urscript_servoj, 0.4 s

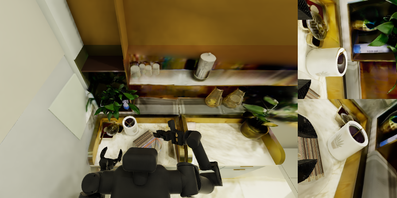R joints -5 -40 -4 -132 -90 73 -14, 390 -99 206, 44 69 -58, 58 -71 -41, 40. L joints 71 13 8 -148 9 -4 0, 273 232 196, 96 -14 -24, -15 -99 -3, 105. Camera -99 -36 1255, 63 -1 -77, -1 -100 0
servoj([-0.0844, -0.6931, -0.0682, -2.3083, -1.5642, 1.2728, -0.2469]) # right
rq_move(159) # right
servoj([1.2460, 0.2278, 0.1379, -2.5913, 0.1560, -0.0652, -0.0050]) # left
rq_move(0) # left

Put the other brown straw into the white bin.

servoj([0.1515, -0.7882, -0.3096, -2.4298, -1.5870, 1.2771, -0.1500]) # right
rq_move(158) # right
